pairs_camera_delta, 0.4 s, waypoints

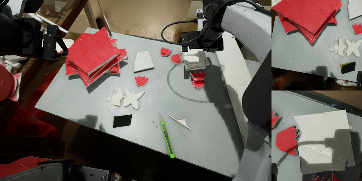R 246 -169 604, 7 10 99, 100 -1 -7, 97. L -219 -98 357, 13 3 99, 99 9 -13, 98. Camera 566, -7 -48 -87

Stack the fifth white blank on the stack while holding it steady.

R: position x=-182 y=-4 z=-2 rotation rx=+4.4 ry=-2.5 rz=-5.3 grip=+1 | L: position x=+0 y=+0 z=+0
